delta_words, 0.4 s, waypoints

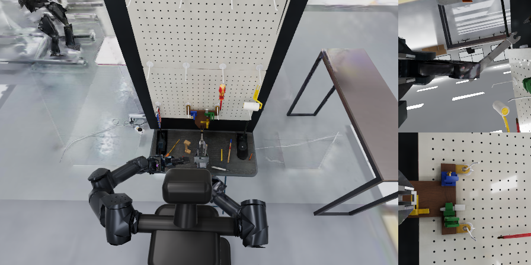R 22 1098 650, 3 -28 96, 100 1 -2, 17. L -64 1130 561, 99 -14 7, -13 -97 -20, 24. Camera 1369, 0 83 55, 100 -1 0

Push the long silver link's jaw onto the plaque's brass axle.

R left 2 down 3 away 16 cw 1 tipright 1 close 17 L left 8 down 19 near 6 tipaway 4 ccw 2 tipright 2 open 1
